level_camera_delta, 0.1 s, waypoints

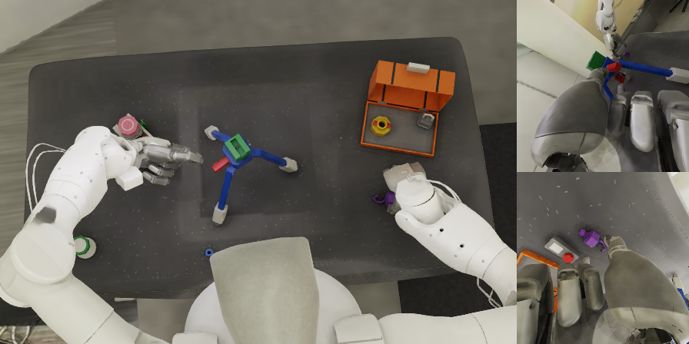R 331 1476 309, 14 98 -16, -11 -15 -98, 51, tips -53 -67 198, -50 -126 197, -23 -77 97, -4 -81 91, 15 -88 82. L -138 1331 359, 95 4 -29, 2 98 20, 38, tips -46 75 198, -45 123 198, -21 75 100, -1 76 94, 18 83 84. Camera 1538, 0 97 24, 100 0 0

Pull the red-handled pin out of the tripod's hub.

R500501500500500501502t500499500i501501500 L506500501500500499501
